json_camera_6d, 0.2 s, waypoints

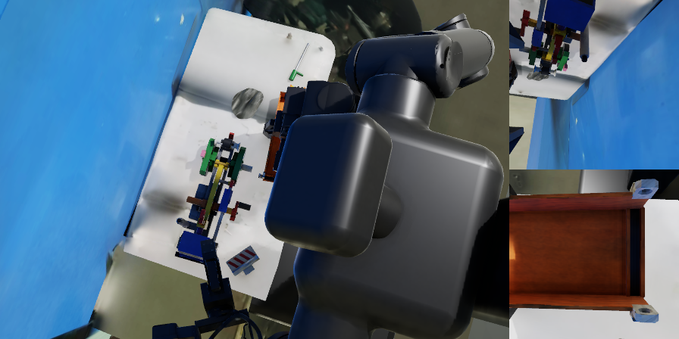R 85 -84 1174, -1 20 98, -98 -20 3, 83. L -89 165 901, -22 -78 59, -4 -60 -80, 76. Camera 1150, 0 -19 -98
{"right": {"position": [0.085, -0.084, 1.174], "rotation": [-0.199, 0.960, -0.197, -0.980, -0.196, 0.032], "gripper": 0.083}, "left": {"position": [-0.089, 0.165, 0.901], "rotation": [-0.975, 0.200, -0.098, -0.041, -0.595, -0.803], "gripper": 0.076}}

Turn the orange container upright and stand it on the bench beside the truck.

{"right": {"position": [0.085, -0.084, 1.171], "rotation": [-0.198, 0.962, -0.190, -0.980, -0.195, 0.032], "gripper": 0.095}, "left": {"position": [-0.075, 0.179, 0.918], "rotation": [-0.973, 0.099, -0.209, 0.093, -0.662, -0.744], "gripper": 0.040}}
